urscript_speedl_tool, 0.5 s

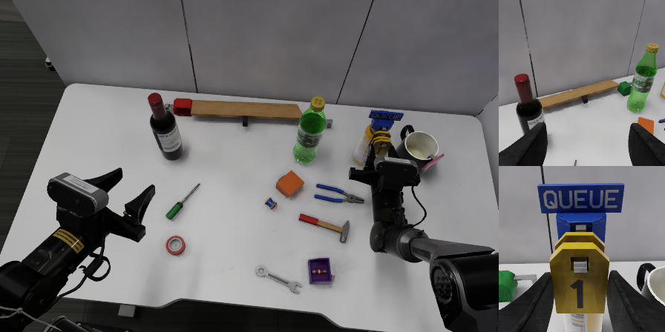R 294 774 436, 11 18 98, 99 2 -12, 37. L -192 595 272, 44 33 83, 88 -1 -47, 60. Camera 938, 0 89 46, 100 0 0

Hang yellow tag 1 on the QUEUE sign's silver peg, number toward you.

speedl(in_tool([0.001, 0.002, 0.006, 0.01, 0.02, -0.02]), a=5) # right
rq_move(189) # right
speedl(in_tool([0.000, 0.000, 0.000, 0.00, 0.00, 0.00]), a=5) # left
rq_move(101) # left
